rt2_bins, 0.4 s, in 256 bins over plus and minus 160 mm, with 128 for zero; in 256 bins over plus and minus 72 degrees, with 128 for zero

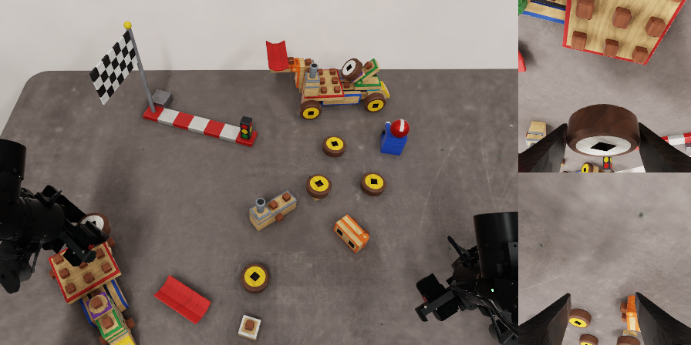R 238 -308 107, 42 -1 -91, -43 88 -21, 49. L 327 250 143, 35 -32 -88, 68 74 0, 52. Camera 19 -5 714, 58 -3 -81, -4 -100 0

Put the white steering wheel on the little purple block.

0 128 128 128 128 128 128 111 90 125 133 128 128 138 143
